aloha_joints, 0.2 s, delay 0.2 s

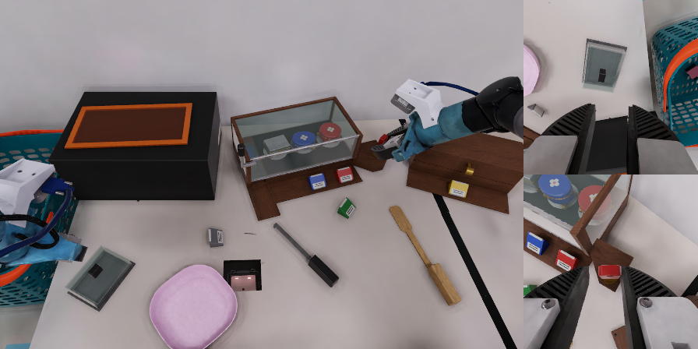R joints -15 112 -82 42 50 -81, 476 -277 230, 45 42 -79, 69 -73 0, 34. L joints 10 64 -49 -8 60 30, 243 305 280, 34 -6 -94, 28 96 4, 35. Camera -15 15 752, 63 -4 -77, -6 -100 0
[0.167, 1.120, -0.849, -0.135, 1.047, 0.517, 0.37, -0.269, 1.955, -1.424, 0.739, 0.874, -1.411, 0.36]

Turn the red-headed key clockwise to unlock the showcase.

[0.167, 1.120, -0.849, -0.135, 1.047, 0.517, 0.37, -0.270, 1.954, -1.423, 0.739, 0.872, -1.412, 0.00]
